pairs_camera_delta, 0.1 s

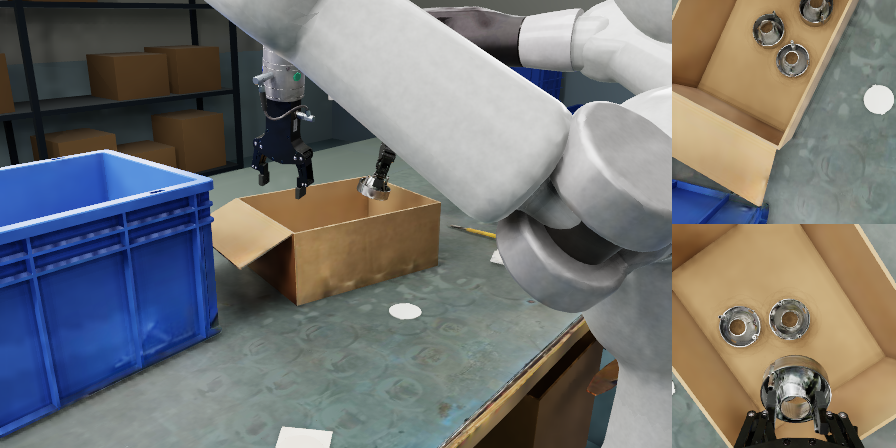R 84 -93 1167, -30 89 35, 4 -35 94, 34. L -81 -64 888, -6 84 53, 85 32 -41, 59. Camera 479, 0 -94 -33

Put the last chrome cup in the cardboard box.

R: position x=+6 y=+11 z=+40 rotation rx=-0.6 ry=+1.9 rz=+2.9 grip=-34 | L: position x=+48 y=+33 z=+22 rotation rx=-3.5 ry=+2.8 rz=+0.9 grip=+10
